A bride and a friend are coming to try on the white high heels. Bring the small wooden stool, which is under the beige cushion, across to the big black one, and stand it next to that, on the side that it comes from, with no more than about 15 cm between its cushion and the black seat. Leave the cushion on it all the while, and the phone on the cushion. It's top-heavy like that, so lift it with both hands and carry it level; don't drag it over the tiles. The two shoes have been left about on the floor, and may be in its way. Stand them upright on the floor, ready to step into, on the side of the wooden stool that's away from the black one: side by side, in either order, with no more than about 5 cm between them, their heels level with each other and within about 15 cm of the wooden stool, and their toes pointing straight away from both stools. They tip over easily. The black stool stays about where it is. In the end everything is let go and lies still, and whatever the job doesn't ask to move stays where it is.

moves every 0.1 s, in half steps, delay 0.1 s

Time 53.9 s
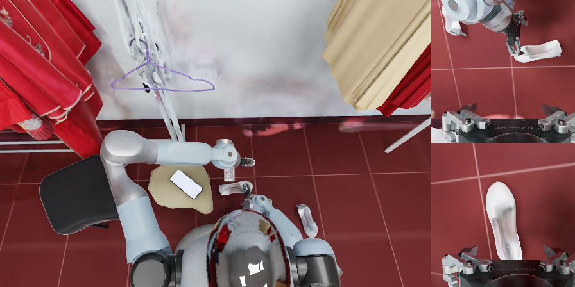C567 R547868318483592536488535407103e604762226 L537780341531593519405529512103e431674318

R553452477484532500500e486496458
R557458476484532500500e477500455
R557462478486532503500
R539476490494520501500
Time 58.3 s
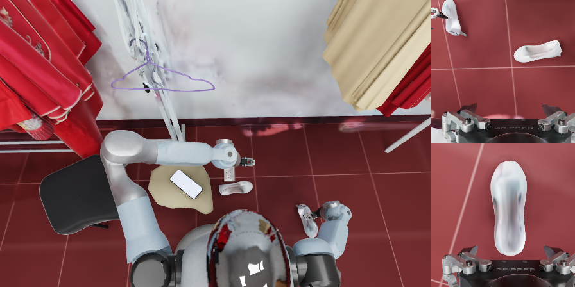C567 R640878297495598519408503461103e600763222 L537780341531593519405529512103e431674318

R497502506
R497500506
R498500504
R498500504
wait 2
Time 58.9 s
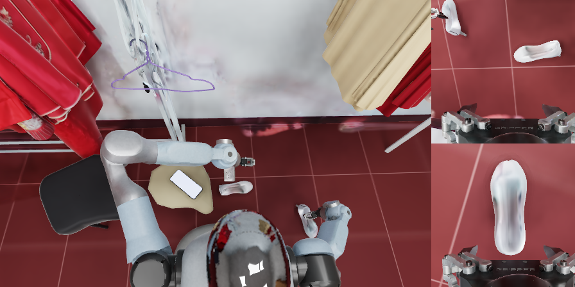C567 R640878297495598520408503461103e600763223 L537780341531593519405529512103e431674318

hold
hold
R503518492
R506534483
R505554470
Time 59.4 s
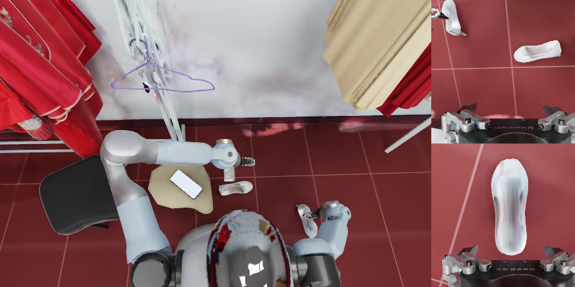C567 R640880297495598520408503461103e600763223 L537780341531593519405529512103e431674318

R507564469498498500500
R505554474
R504556484
R505564494
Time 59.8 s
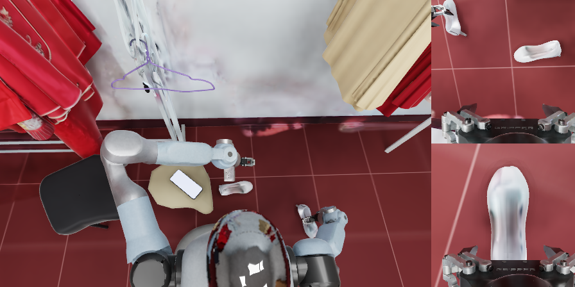C567 R641892293495598520408503460103e600763228 L537780341531593519405529512103e431674318

R498566498
R496560498
R498542498
R498528496
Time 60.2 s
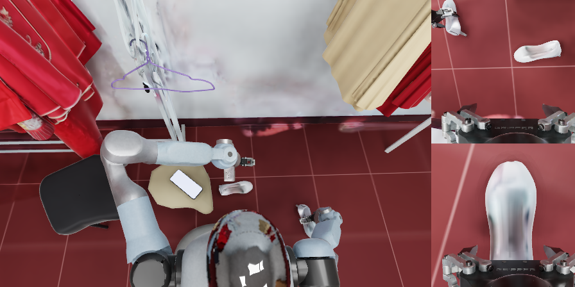C567 R641904294495598520408503460103e602764240 L537780341531593519405529512103e431674318

R503514494498500500460
R502504496498500500460
R504500496500500500460
R506498499500500500460
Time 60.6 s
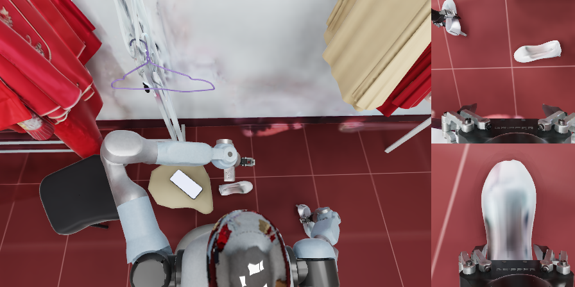C567 R640906293494598520408503460069e603763243 L537780341531593519405529512103e431674318

R504498498500500500460
R504498498500500500460
R504500498500500500460
R504492498
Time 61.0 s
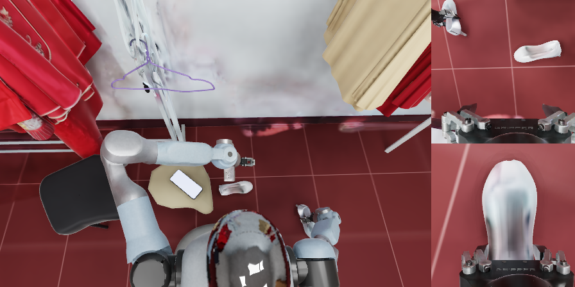C567 R641906293494598520408502460069e603763243 L537780341531593519405529512103e431674318

R502486498
R502466500
R498452500
R504430502
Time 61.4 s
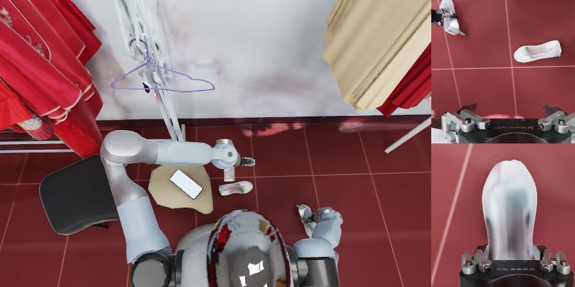C567 R641900292494598519408502460069e602763236 L537780341531593519405529512103e431674318

R504414502
R504400504
R503394506
R501404508e491492449
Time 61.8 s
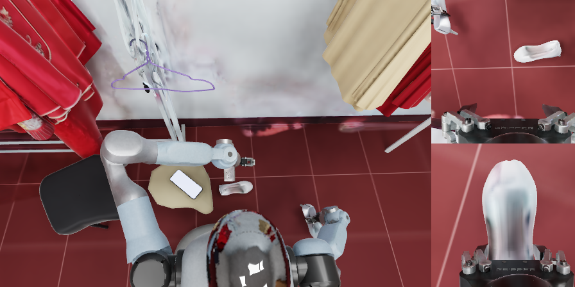C567 R641882291494598518408501461069e600762222 L537780341531593519405529512103e431674318

R501418508e494492461
R499442508
R501458506
R500478502
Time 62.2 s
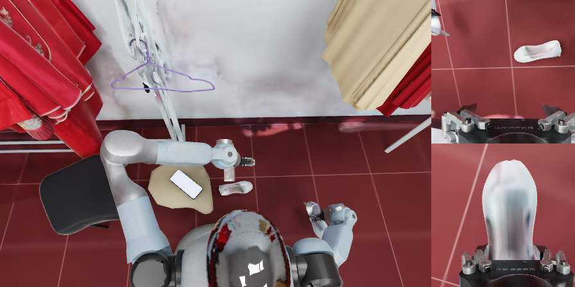C567 R641870292494598519408502460069e600761216 L537780341531593519405529512103e431674318

R502492500
hold
hold
R490494503500496500490 L500500498500504498500
R481488506502494500490 L500500498502508498500
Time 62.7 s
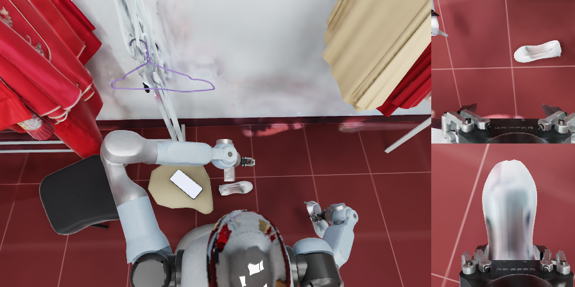C567 R641869292494598520408503460069e600761215 L537780341532593519405530512103e431674318

R467478513504490500490 L494502495506516499500
R456472514506488501490 L497500490510524497500
R446464518508484499490 L495500487512528497500
R442460520508482499490 L497500486513530495500
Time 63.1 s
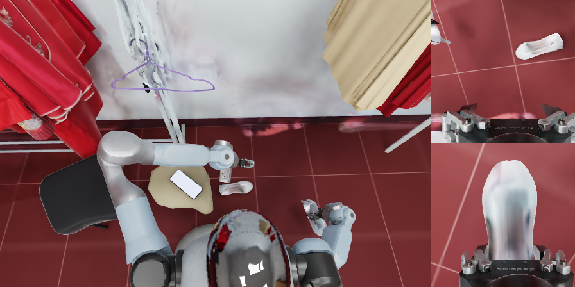C567 R634863295493597523412505453069e598760211 L537780340537591520409530529103e429673317

R458472516506488499490 L497500490506520497500
R460472516506488499490e504488476 L493502489506518499500
R450466517506484499490e507484471 L497498490512524497500
R452466519506484499490 L495502487510520497500
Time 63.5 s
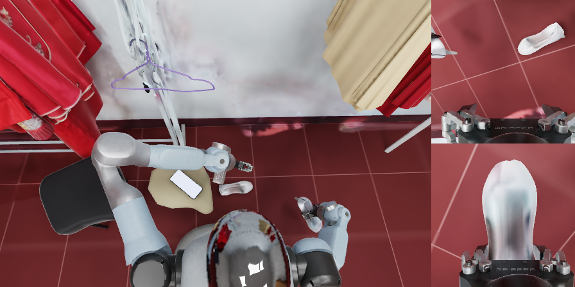C567 R626858298491596526416507446069e597758206 L536780339541589520415530544103e426672315

R452464521508484497490 L497502488510520497500
R446462520508482497490 L497500488512524497500
R448466519506484497490 L495500487510520499500
R451464523507484495490e512486483 L495500487510520499500
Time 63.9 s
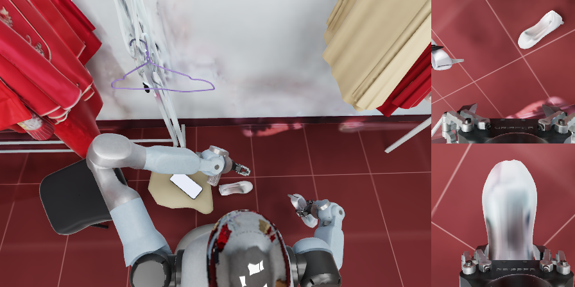C567 R617851301490595529423511437069e597756202 L535780337546586522423527558103e423672314

R445460524509482495490e514486483 L497500488512524497500
R452464521507482495490 L495502487510520499500
R454464521507484493490 L493502487510520499500
R447460525509482493490 L497500488514524497500
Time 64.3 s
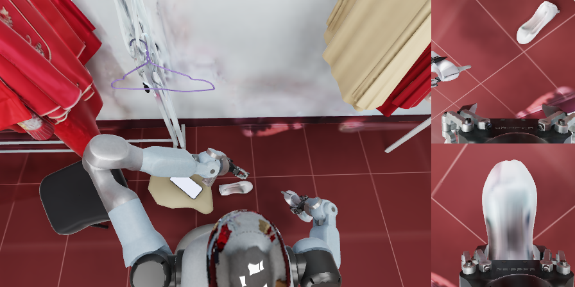C567 R608844305491594532431517430069e598755200 L535780336551583522434522572103e421671312

R449464525509482495490 L493502489512520497500
R451464523507482493490 L495500487512520497500
R449460525507480491490 L495500487514522497500
R449462523507484495490 L495502487512518499500
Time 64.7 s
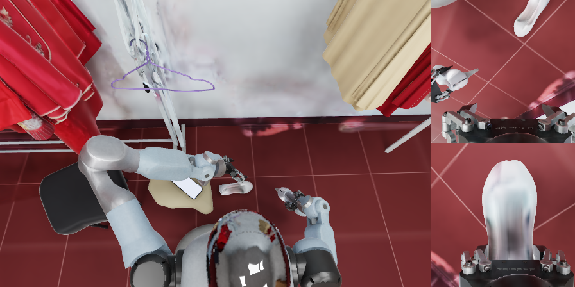C567 R599838310492593536441524423069e599754199 L534780334556580522446515583103e419670311

R451462525507484495490 L495502487512518499500
R447458529507480493490 L497500488516522498500
R451462529507482495490 L495502489514518497500
R453462529507482495490 L495502487512518497500
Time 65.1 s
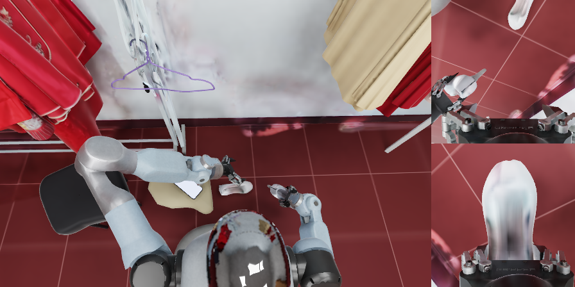C567 R590831314491592538452530417069e602754201 L533780333561576523459506591103e418669310

R449458529505480492490 L495500487516520498500
R451460529505482494490e505512529 L493502489514516499500
R451460531502480498490e508514537 L495502487514518499500
R446460533500478498490 L497500488518522498500
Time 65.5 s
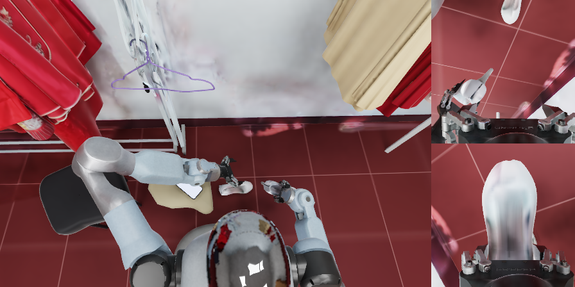C567 R582824318490592538464533412069e605755206 L533780332565573523471496596103e417669309

R458462532504480496490 L495502489514516497500
R457462530502480498490 L493502487514516497500
R451460529498476500490 L495500487518520498500
R456462534502480500490e537498566 L493504489514516499500
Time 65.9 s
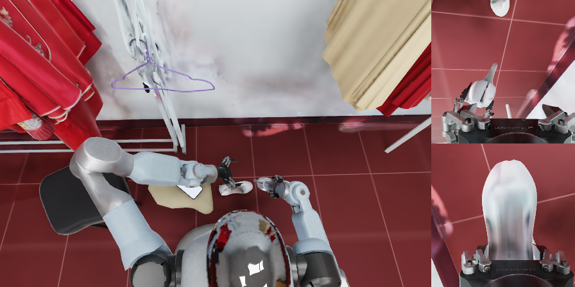C567 R572816323485592535480532407069e609757218 L532780330570567523486481597103e416669309

R460466532502482498490e541492567 L499506492514514499500
R461468526498480498490 L503506492516514498500
R463468526500482500490 L503508492514512499500
R472476521500486500490 L503512494510510501500
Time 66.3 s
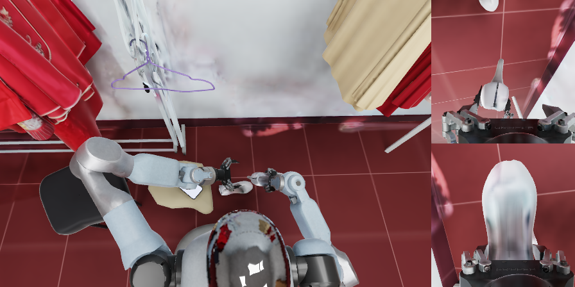C567 R566811328482593533491532406069e615756229 L533781329573564523494472596103e417669309

R476482516500488500490e535482548 L506512499506508499500
R480484516500492500490e543474547 L504512500504506500500
R491488513500494498490 L502510500504504500500
R487490509500494500490 L504506498504504500500
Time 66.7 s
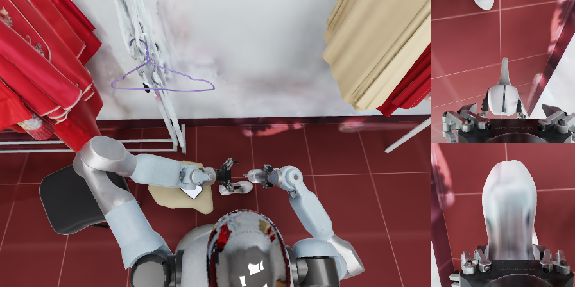C567 R561807331479593531498531405069e621753238 L534782329575562523499467594103e418670310

R489492507500494500490e524482525 L502510498
R491492509e531476527 L504510500
R495492510502496498490 L506508501502502500500
R491492507502494500490 L506508501
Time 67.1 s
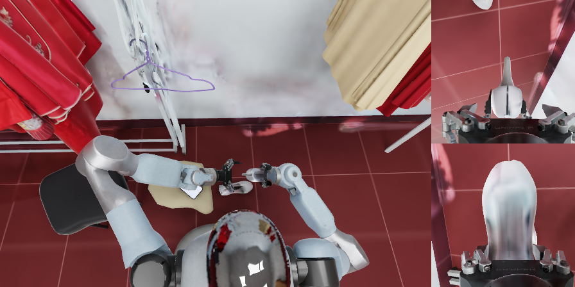C567 R560806331479593530500531405069e624751242 L535784329575562522500466594103e419671311

R489492507 L506508501
R493494505e518484520 L504504500
R498496504e518484516
R502498504
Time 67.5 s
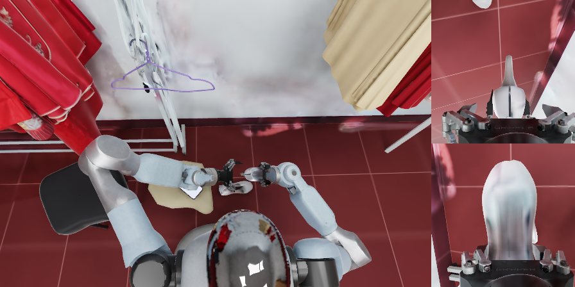C567 R559805332478593530502531405069e626749244 L536784329575562522500466594103e420672312

R498498504
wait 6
L514512505
L527524511
Re515484510 L543536515
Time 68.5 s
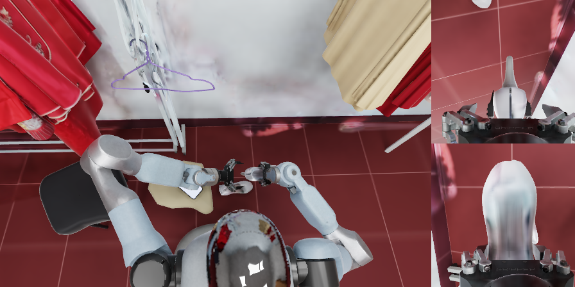C567 R559805332478593530503531405069e627748245 L539787330575562522501466594103e423674314

Re521480512 L550542519
R504500498 L533526511
L527524513
L533530513
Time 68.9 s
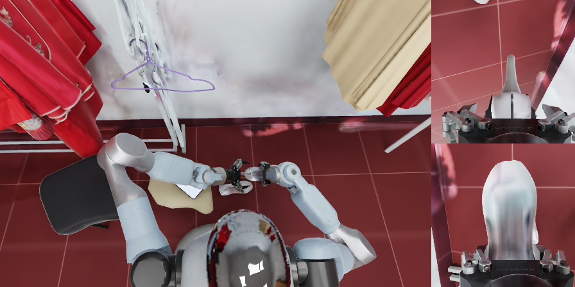C567 R559805333478593530503531405069e629746247 L546792332575562522501466594103e430680318

Re517482512 L535528510
Re521480514 L525522511
L511510507500498500460
L504504504500498500460e496510498
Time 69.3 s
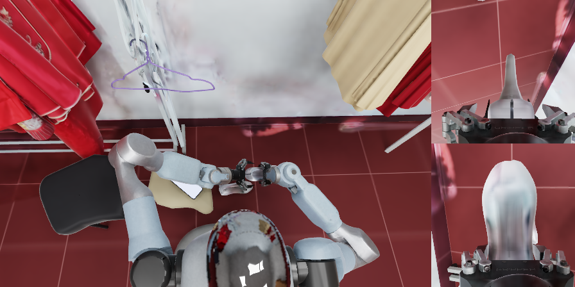C567 R559805332478593530503531405069e631745247 L552797334575562522501466594095e435685320

L500500502500500500460e492508497
L498500500500500500460
L498500502500500500460
L498500502500500500460
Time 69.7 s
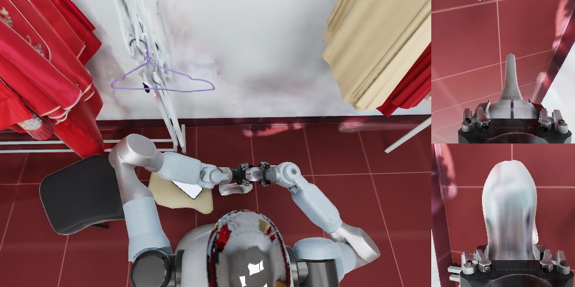C567 R559805332478593530503531405069e631744248 L552797334575562522501465594063e435686320

L498500502500500500460
hold
R502498500500500500536
R502498500500500500536
